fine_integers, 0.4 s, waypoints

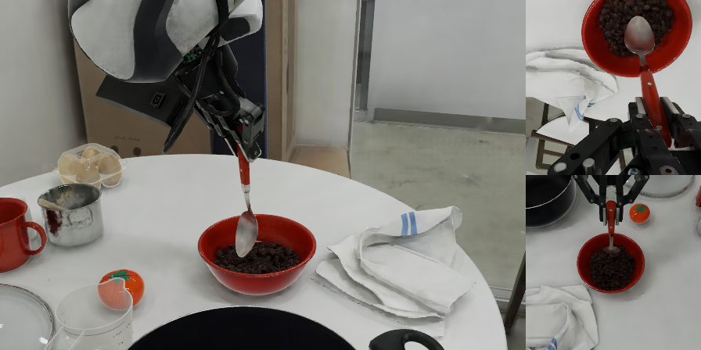R 618 -132 202, -10 -46 -88, 98 -20 0, 16. Camera 210 422 485, 51 -75 -42, -82 -57 0
61803,-13158,20176,21600,17541,-5379,1606

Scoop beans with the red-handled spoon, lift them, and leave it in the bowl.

62447,-13291,20763,22741,15267,-6343,4
